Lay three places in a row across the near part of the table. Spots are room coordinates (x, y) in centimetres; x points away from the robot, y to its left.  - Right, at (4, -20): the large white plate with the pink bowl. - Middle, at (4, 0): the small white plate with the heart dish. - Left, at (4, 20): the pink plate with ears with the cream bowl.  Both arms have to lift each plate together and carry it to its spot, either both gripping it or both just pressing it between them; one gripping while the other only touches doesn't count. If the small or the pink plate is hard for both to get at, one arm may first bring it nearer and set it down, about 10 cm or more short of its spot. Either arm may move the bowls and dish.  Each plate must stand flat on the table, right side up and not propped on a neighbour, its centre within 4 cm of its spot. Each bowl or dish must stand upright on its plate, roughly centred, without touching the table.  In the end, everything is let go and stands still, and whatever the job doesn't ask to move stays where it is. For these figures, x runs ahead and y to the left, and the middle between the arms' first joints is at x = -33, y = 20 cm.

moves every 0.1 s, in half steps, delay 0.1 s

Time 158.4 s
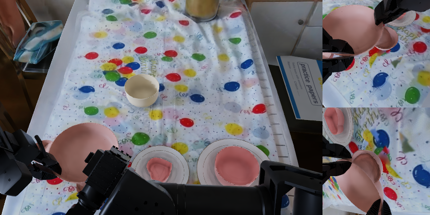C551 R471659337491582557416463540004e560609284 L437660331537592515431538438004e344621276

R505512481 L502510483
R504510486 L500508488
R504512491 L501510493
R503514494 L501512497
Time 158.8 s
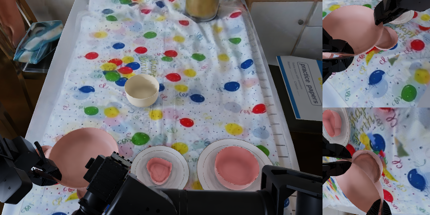C551 R471661335490582556416463539004e561609282 L438661329537592515431538438004e343622274

R503516494 L499514498e496494500
R502516496 L499514498e496494500
R502514496 L498512501
R502512496 L498510501
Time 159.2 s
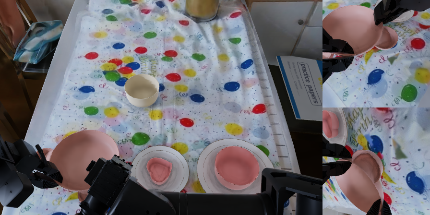C551 R471663334490582556416463539004e561610282 L438663328537592515431538438004e343621274

R502512496 L500510500
R502512496 L499512498
R502514496 L499512498
R502514495 L497512499
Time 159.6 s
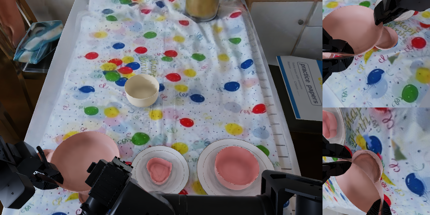C551 R472664334490582556416463539004e561610281 L438665328537592515431538438004e343622273

R502512495 L497512499
R502512496e500496504 L499512498
R502514496e500496504 L500512500
R502512496 L498510501
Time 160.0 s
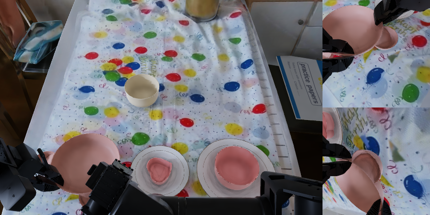C551 R471666334490582556416463539004e561610282 L438666328537592515431538438004e343622273

R502510496 L498508501
R502508496 L498506501
R502506496 L498504501
R502506496 L498504501
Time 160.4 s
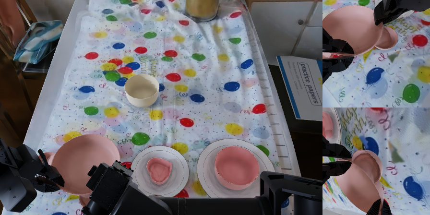C551 R472667334490582556416463539004e561610282 L438667328537592515431538438004e343622272

R501504497 L498504501
R501504497
R502504499
R502504499
R501502497
R502502496
R502502496
R502502496
R502502496
R502502496
R501502497500500500520 L500500500500498500521
R501500497500500500520 L498498501500498500521
R506482499500500500517 L495478491500500500517
R509464500500498500507 L489460485500502500507
R508442518 L481438483
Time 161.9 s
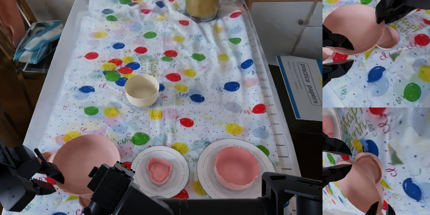C551 R473666332491583555416464540022e561609282 L436666327536592515432537437022e341621272

R504432532 L471426482
R497420552 L460414479
R494416563 L452410476
R491414577 L448410477
